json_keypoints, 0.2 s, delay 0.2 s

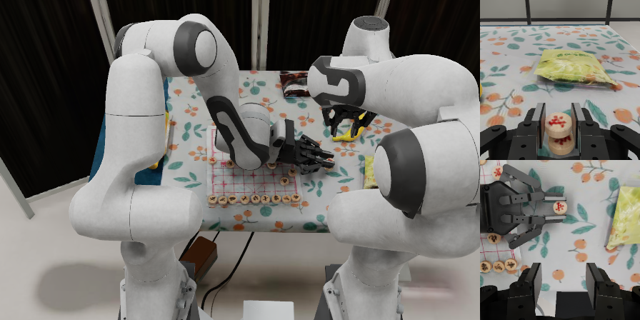R 333 -207 216, 1 0 -100, -1 -100 0, 38. L 380 -192 38, -1 -96 -28, -100 1 -1, 22. Camera -521 33 1162, 62 2 -78, 2 -100 0
{"right": {"points": [331.9, -207.6, 335.7, 332.9, -178.0, 215.8, 332.1, -236.0, 215.5]}, "left": {"points": [381.6, -77.1, 72.0, 359.1, -191.9, 37.9, 401.3, -192.4, 38.1]}}

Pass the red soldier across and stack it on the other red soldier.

{"right": {"points": [333.2, -206.5, 335.0, 333.9, -177.0, 215.1, 333.1, -235.1, 214.9]}, "left": {"points": [379.3, -75.9, 73.9, 367.7, -190.9, 39.9, 387.7, -191.1, 39.9]}}
